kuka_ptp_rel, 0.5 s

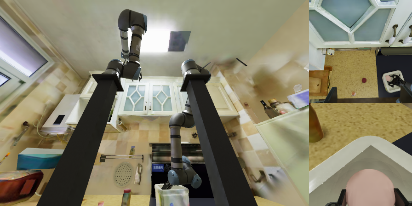R joints -63 -231 -32 35 110 -22, 509 -89 99, 39 59 -71, 84 -55 0, 68. L joints -76 -54 -112 -76 83 12, 375 225 1194, 48 -1 -88, -1 -100 1, 88. Camera -459 -25 305, 83 1 55, 0 -100 0

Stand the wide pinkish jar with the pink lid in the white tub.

R: PTP_REL {A1 -0.06, A2 0.03, A3 0.13, A4 -0.42, A5 0.18, A6 0.09}
R: GRIP(82.7)
